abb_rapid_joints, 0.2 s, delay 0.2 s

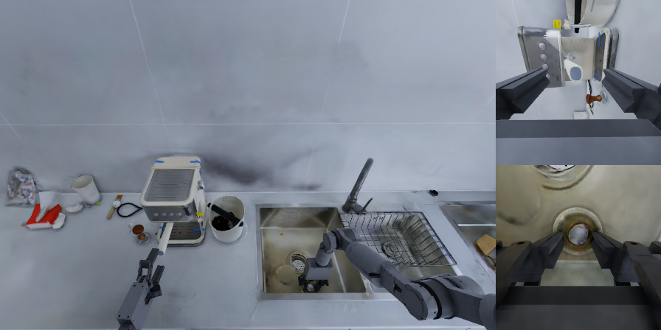R joints 126 -94 -76 -21 -3 58 10, 485 -265 25, -5 0 -100, 1 -100 0, 43. L joints 99 84 -32 -69 97 71 -39, 472 297 313, 98 -9 -17, -17 2 -99, 74. Torso joints 117. Base. Camera 105 2 1074, 73 0 -68, 0 -100 0
T_ROB_R: MoveAbsJ [126.4,-94.3,-76.2,-21.5,-2.9,57.9,10.4], vmax, fine, tool0;
T_ROB_R: g_MoveTo 42.7;
T_ROB_L: MoveAbsJ [99.1,84.0,-31.9,-68.5,96.7,70.7,-38.7], vmax, fine, tool0;
T_ROB_L: g_MoveTo 74.2;
Set_torso [117.0];
Set_base [0.0,0.0,0.0];

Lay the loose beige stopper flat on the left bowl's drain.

T_ROB_R: MoveAbsJ [127.6,-94.0,-76.2,-18.1,-2.9,55.7,10.6], vmax, fine, tool0;
T_ROB_R: g_MoveTo 45.5;
Set_base [-0.2,0.0,0.0];
